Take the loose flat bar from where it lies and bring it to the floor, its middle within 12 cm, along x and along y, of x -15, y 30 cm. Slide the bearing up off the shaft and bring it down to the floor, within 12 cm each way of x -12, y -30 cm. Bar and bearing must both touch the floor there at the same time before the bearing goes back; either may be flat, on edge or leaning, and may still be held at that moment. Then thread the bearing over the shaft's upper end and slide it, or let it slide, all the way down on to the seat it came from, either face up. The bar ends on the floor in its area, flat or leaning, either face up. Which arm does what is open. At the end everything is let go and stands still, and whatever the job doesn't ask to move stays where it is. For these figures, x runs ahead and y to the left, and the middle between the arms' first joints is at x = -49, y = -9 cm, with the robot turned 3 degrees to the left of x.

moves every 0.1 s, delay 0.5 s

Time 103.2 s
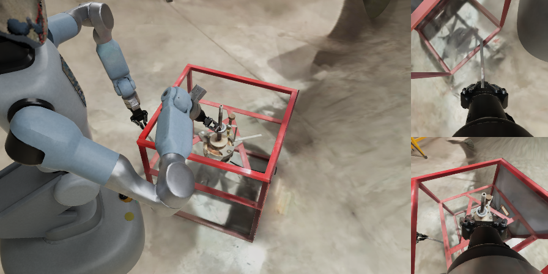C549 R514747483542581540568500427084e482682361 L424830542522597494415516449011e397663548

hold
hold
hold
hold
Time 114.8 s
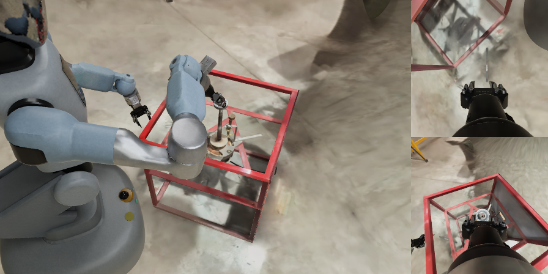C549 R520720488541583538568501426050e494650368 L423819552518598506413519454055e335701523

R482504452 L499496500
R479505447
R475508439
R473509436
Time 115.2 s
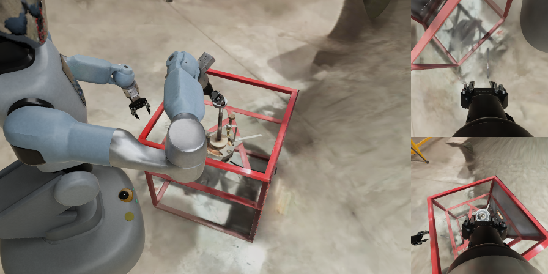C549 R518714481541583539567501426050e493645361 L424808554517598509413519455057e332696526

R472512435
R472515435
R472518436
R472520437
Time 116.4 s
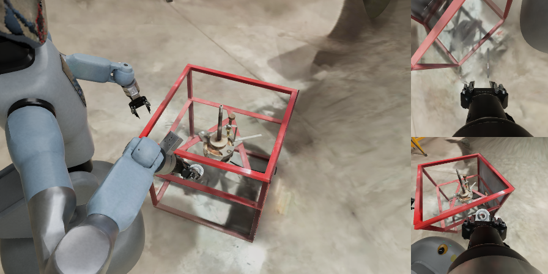C549 R496731410542582539568500427050e449640296 L424806554517598509413519455057e331695526

R498576495e521545521
R499576495
R500576496
R501576495
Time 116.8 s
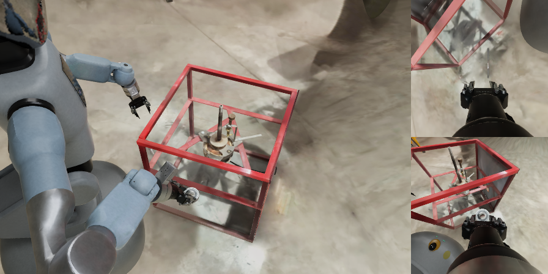C549 R492758401542582540568501427050e450646298 L424806554517598509413519455057e331695526

R501576494e501551525
R502575494e493552525
R502575493
R503574494
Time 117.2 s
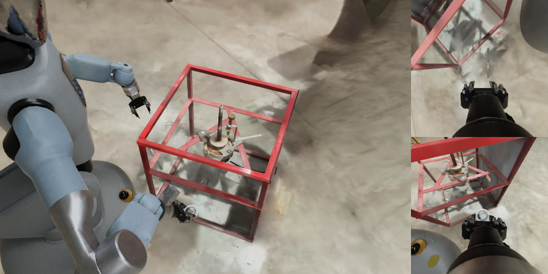C549 R491789402541582540568502427050e458663307 L424806554517598509413519455057e331695526

R504568493
R505563493e479545531
R505554493e476540528
R503548492
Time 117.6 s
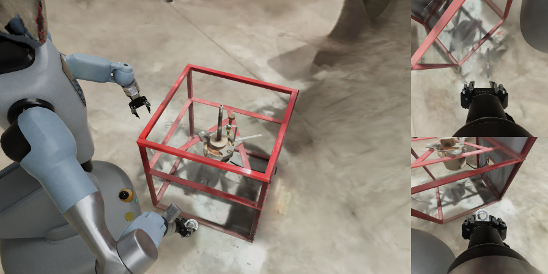C549 R490816402541582540568502427050e459680317 L424806554517598509413519455057e331695526

R505538492
R505531494
R505526494
R503523496
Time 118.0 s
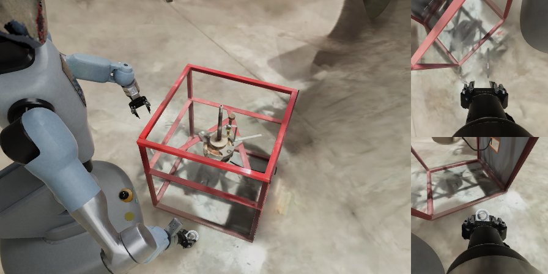C549 R489845402540582540569502427050e453700332 L424806554517598509413519455057e331695526

R504516496
R504511496
R504505497
R502501499
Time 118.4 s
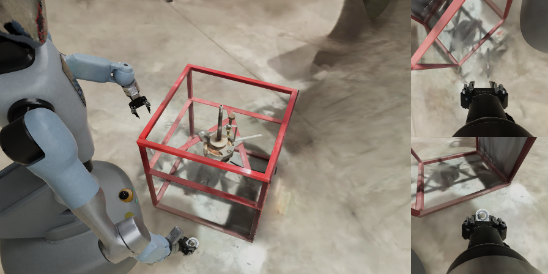C549 R490859401540582540568502427050e447710343 L424806554517598509413519455057e331695526

R502499501
R501499501
R502499501
R502500500
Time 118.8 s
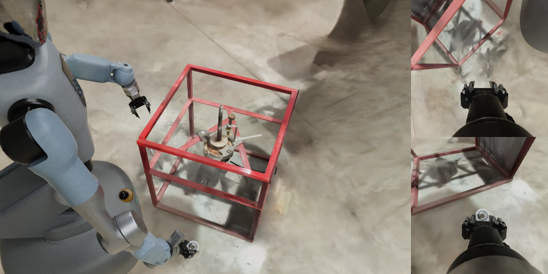C549 R490863400541583539568501427050e444714349 L424806554517598509413519455057e331695526

R502500500
R502499501
R501499503
R501499502
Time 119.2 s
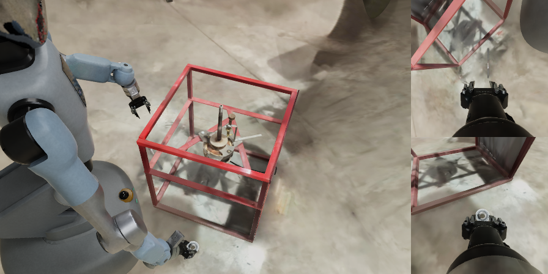C549 R490864400541583539568501427050e444714349 L424806554517598509413519455057e331695526

R502499501
R502499501
R502500501
R502500500
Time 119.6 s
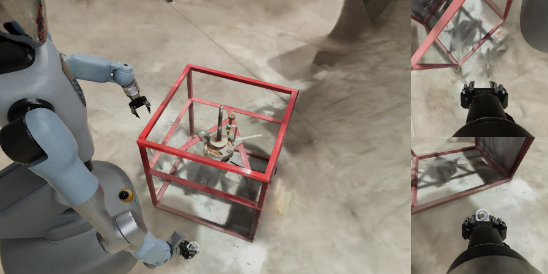C549 R490864400541583539568501427050e444714349 L424806554517598509413519455057e331695526

hold
R501499502
R501499502
hold
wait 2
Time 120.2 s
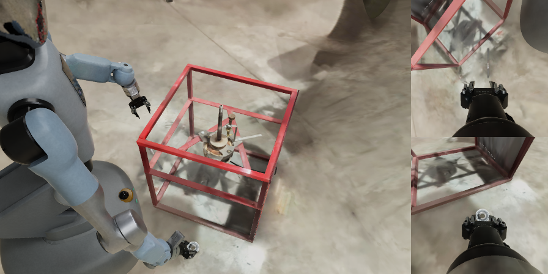C549 R490864400541583539568500427050e444714349 L424806554517598509413519455057e331695526

R501501501500501499507
R501503501
R499505501
R498505500
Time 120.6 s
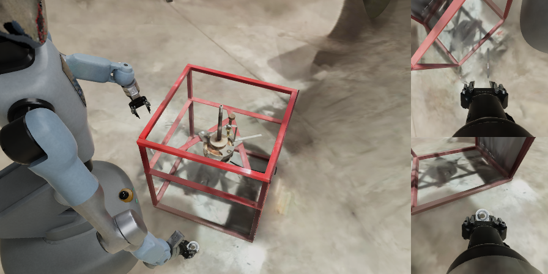C549 R490864400541583539568501427050e444714350 L424806554517598509413519455057e331695526

R499505499
R498505500
R500500500
R500500500
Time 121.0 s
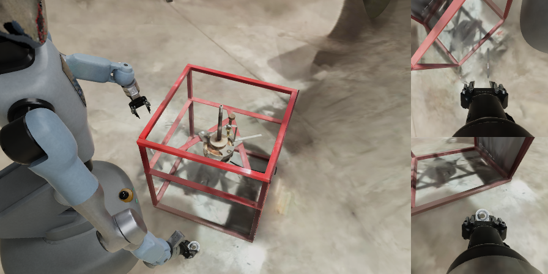C549 R491864400542582539568500426050e443715351 L424806554517598509413519455057e331695526

hold
hold
R501500502500500500514
R501500502500500500505
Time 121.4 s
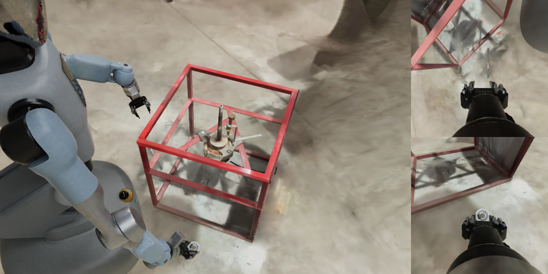C549 R491865400542582538567500426050e442716353 L424806554517598509413519455057e331695526

hold
hold
hold
hold
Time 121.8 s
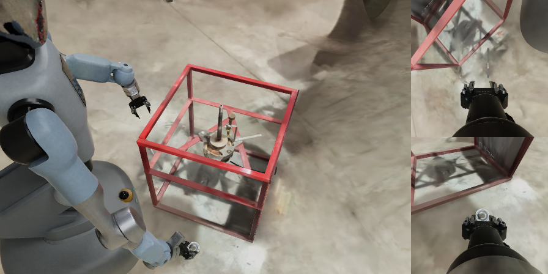C549 R491865400542582538567500426053e442716353 L424806554517598509413519455057e331695526

hold
hold
R500500500500500499461
R500500500501499499461
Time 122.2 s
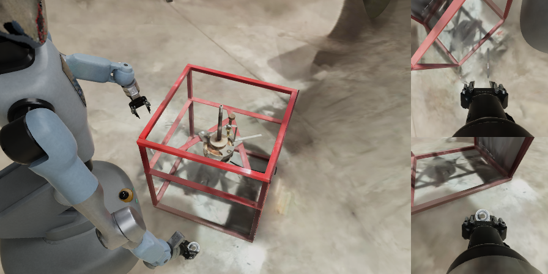C549 R491865400542582538567500426056e442716353 L424806554517598509413519455057e331695526

R498496500501499500467
R497494497500500500467
R499485498500500500467
R500477502
R500465503
R497459505
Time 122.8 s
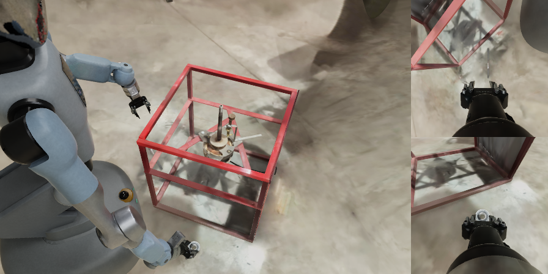C549 R492865400543582539568500426050e443715351 L424806554517598509413519455057e331695526

R496449507
R496441509
R496432510e502460453
R496427510e496460453
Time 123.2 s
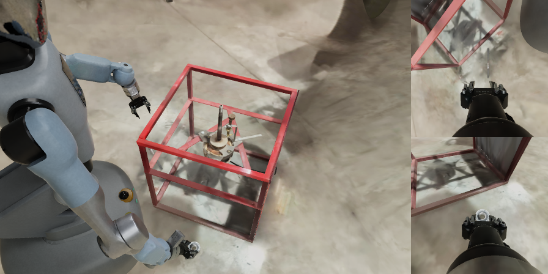C549 R492856398543582537567498426050e448708341 L424806554517598509413519455057e331695526

R496425510
R494425510
R497423510
R498423509e489458470
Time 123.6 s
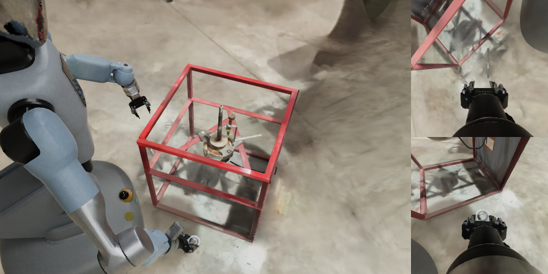C549 R493837397543582537567498426050e453695326 L424806554517598509413519455057e331695526

R498424509e485460472
R497424508
R496425506
R499424507
